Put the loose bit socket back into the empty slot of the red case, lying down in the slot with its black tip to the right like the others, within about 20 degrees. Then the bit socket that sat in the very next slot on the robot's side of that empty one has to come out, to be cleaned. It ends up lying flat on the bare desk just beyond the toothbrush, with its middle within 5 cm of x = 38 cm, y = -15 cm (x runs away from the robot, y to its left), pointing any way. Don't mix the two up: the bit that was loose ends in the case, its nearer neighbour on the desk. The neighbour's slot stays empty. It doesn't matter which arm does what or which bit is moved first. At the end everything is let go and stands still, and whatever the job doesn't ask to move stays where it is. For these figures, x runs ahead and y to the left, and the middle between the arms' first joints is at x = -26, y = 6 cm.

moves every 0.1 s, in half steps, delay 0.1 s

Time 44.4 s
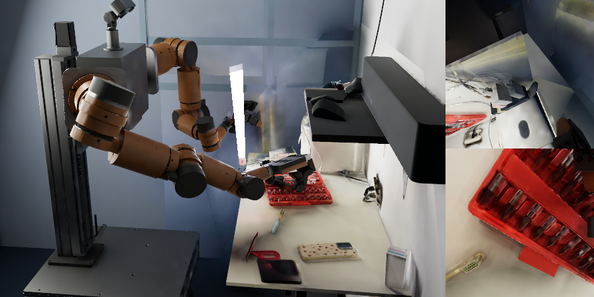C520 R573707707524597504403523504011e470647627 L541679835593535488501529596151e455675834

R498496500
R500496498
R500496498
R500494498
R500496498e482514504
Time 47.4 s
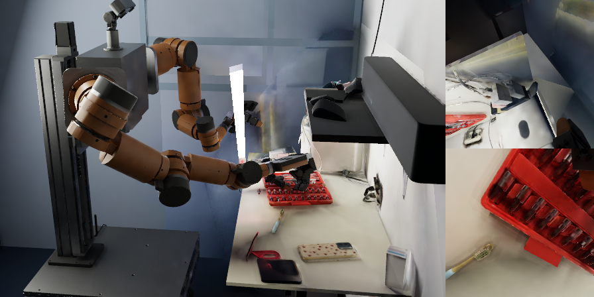C520 R573706704521598500402521506023e460653630 L541679835593535488501529596151e455675834

hold
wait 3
R500502500
R502504500
hold
hold
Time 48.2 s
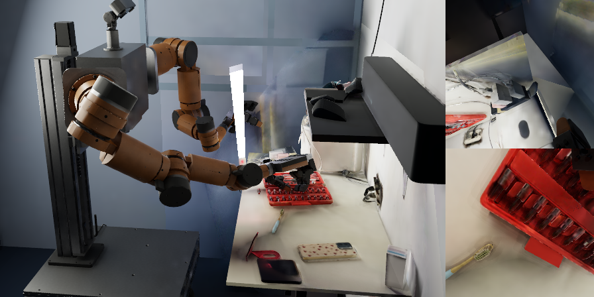C520 R573706704521598500402521505023e461653630 L541679835593535488501529596151e455675834

hold
hold
hold
R502502500
hold
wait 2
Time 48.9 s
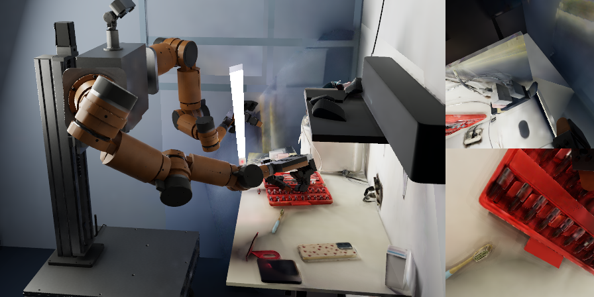C520 R573706704521598500402521506023e462653629 L541679835593535488501529596151e455675834

hold
hold
hold
hold
hold
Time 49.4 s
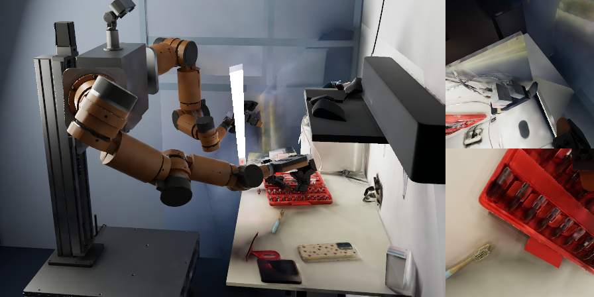C520 R573707704521598500402521505023e462653629 L541679835593535488501529596151e455675834

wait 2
R502500500
R504498500
R504498500
R502498500
R502496500
R502496500
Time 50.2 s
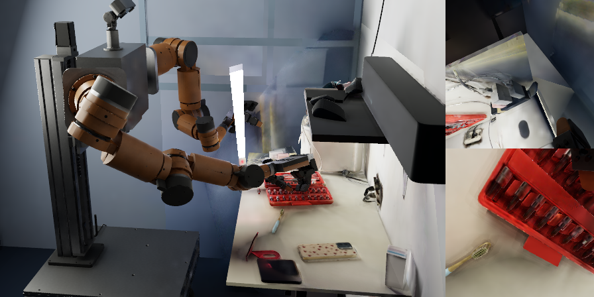C520 R574706704521598500402521506023e463652629 L541679835593535488501529596151e455675834

R502498502
R504498502
hold
hold
hold
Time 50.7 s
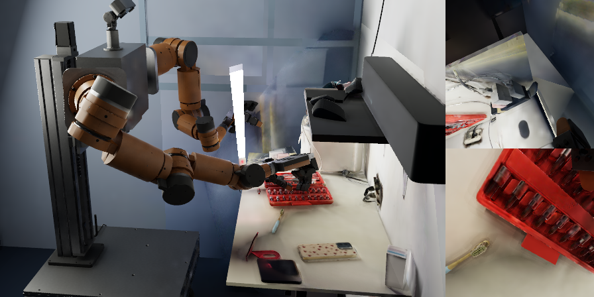C520 R574705704521598500402521505023e463651629 L541679835593535488501529596151e455675834

hold
R496500498
R494500499
R494504501
R494506501
R496506500
R498504500
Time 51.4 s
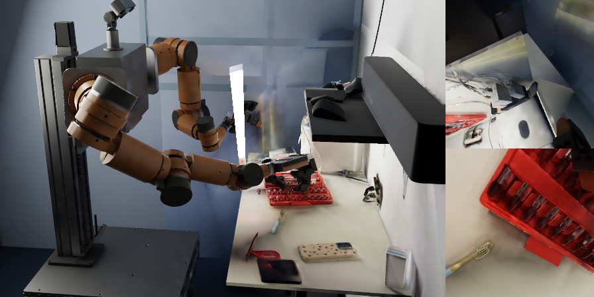C520 R573706704521598500402521505023e462653630 L541679835593535488501529596151e455675834

hold
hold
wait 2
R502500500
R506500499
R508498499
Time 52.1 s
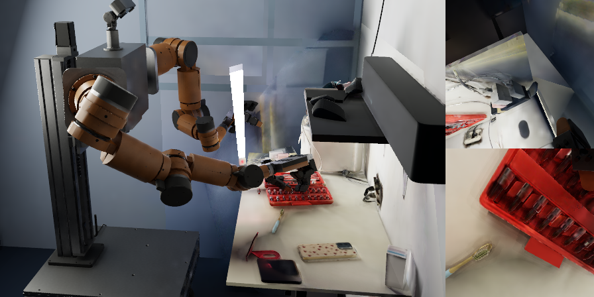C520 R573706704521598500402521505023e462652629 L541679835593535488501529596151e455675834

R508496499
R508494499
R510492499
R512494501
R512494501
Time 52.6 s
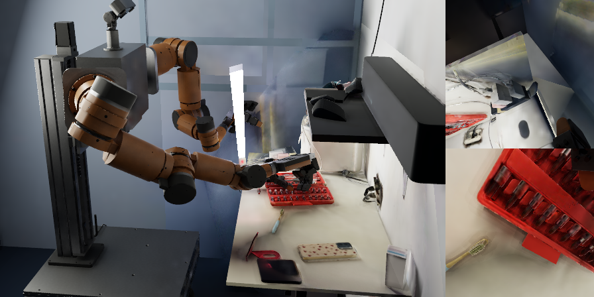C520 R575705704521598500402521505023e466650628 L541679835593535488501529596151e455675834

R512494499
R512496499
R512498499
R510500499
R506500499
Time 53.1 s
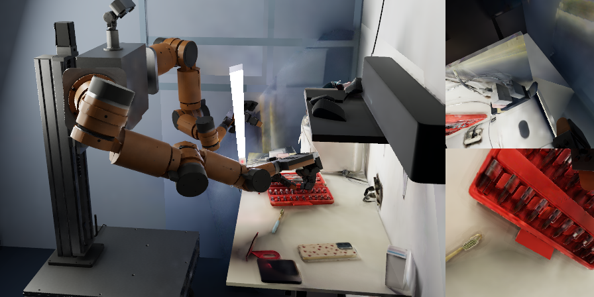C520 R578704704521598501402521506023e472645626 L541679835593535488501529596151e455675834

hold
hold
hold
R493494495498498504518
R485488490497498506518
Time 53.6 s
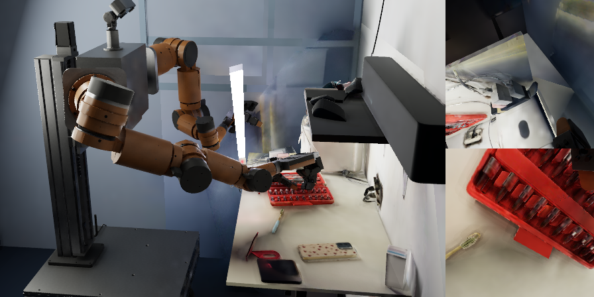C520 R578704704521598500402521504029e473644626 L541679835593535488501529596151e455675834

R475490475494498515500e557456415
R462480484492492521500e562456401
R500500500500500500500
R500500500500500500500
R493512493490498499500
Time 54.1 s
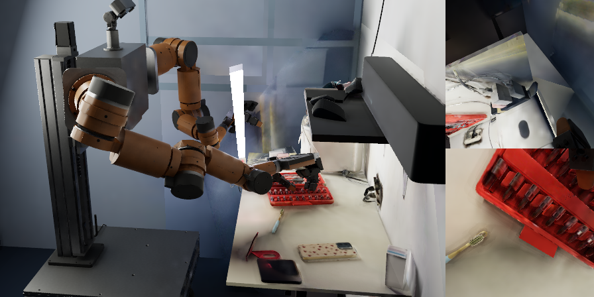C520 R577705702518598497402518505041e475641623 L541679835593535488501529596151e455675834

R496500500
R500496502
hold
hold
hold
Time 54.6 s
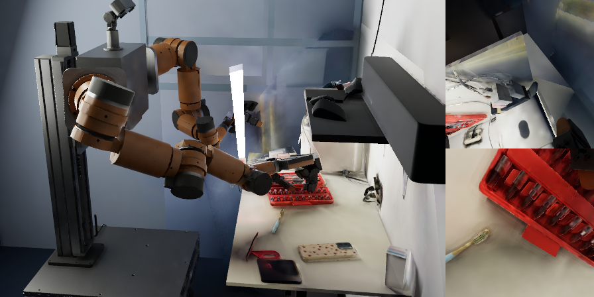C520 R577705702518598495402518504041e477640621 L541679835593535488501529596151e455675834

hold
R500492500
R500482500
R494474505
R489470507
R476480517507498505489
R463490526511496509489
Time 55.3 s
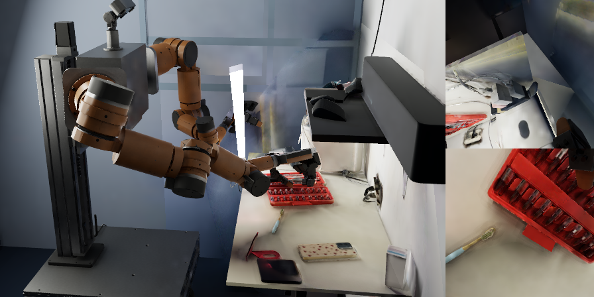C520 R574700703517598495402517503036e480638617 L541679835593535488501529596151e455675834

R478496517507498505500e495510490
Re492512499
hold
hold
hold
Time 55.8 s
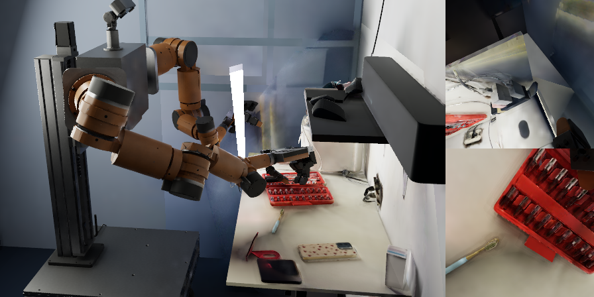C520 R571699706514599499401514503030e480639615 L541679835593535488501529596151e455675834

R509508489495500494500
R520516478493500489500
R521518476491500487492
R519516474490500485492
R511516487495500492500
R502518498
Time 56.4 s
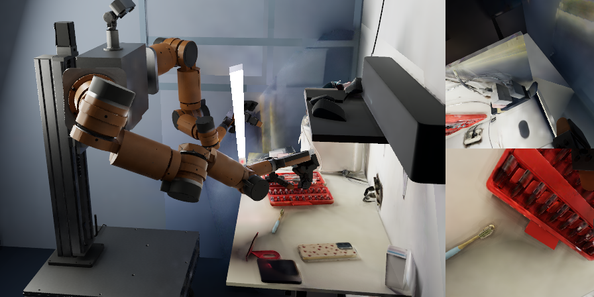C520 R575703701524597493403524502022e478641617 L541679835593535488501529596151e455675834

R500508500
hold
hold
hold
R500504500
R500508500
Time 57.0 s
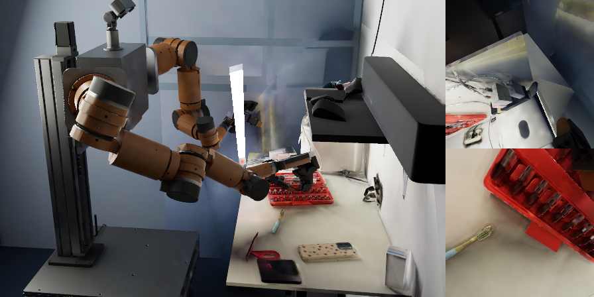C520 R575705700524597492403524502023e477642619 L541679835593535488501529596151e455675834

R498504500
hold
hold
hold
hold
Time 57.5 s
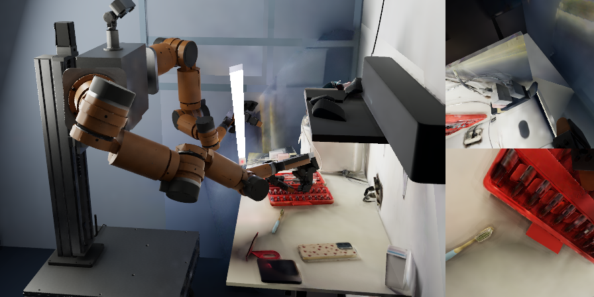C520 R575706700524597492403524501023e476643619 L541679835593535488501529596151e455675834

R500502500
hold
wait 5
R500502500
hold
hold
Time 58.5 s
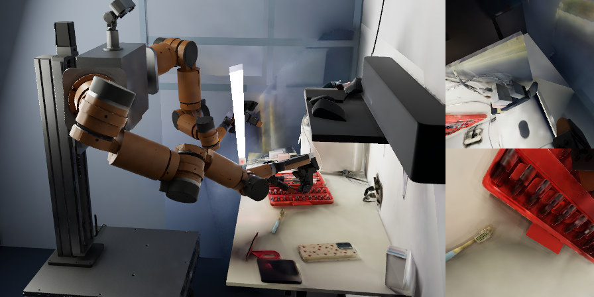C520 R575706700524597492403524502023e475643620 L541679835593535488501529596151e455675834

hold
hold
hold
R500502500
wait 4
R500500504
R501500508
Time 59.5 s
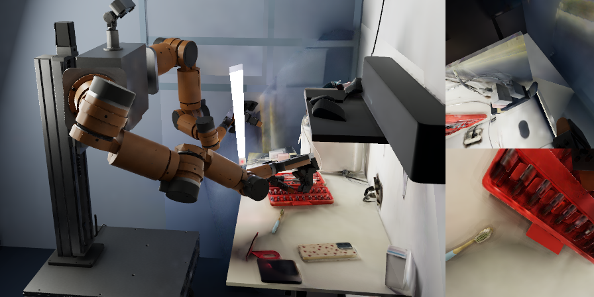C520 R575706701524597492403524501022e475643620 L541679835593535488501529596151e455675834

R500500504
hold
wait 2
R500500502
hold
hold
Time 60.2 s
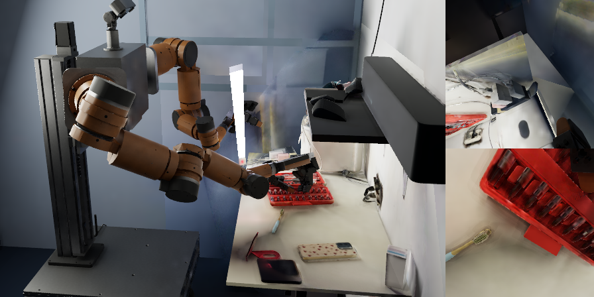C520 R575706701524597492403524501022e474643622 L541679835593535488501529596151e455675834

hold
hold
hold
R500500502
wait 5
R500500502
hold
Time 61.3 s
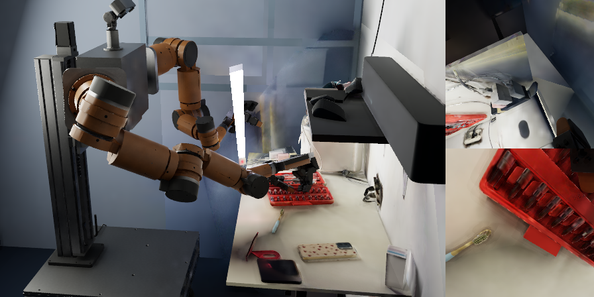C520 R575706702524597492403524501022e474644622 L541679835593535488501529596151e455675834

hold
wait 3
R500500502
hold
hold
hold
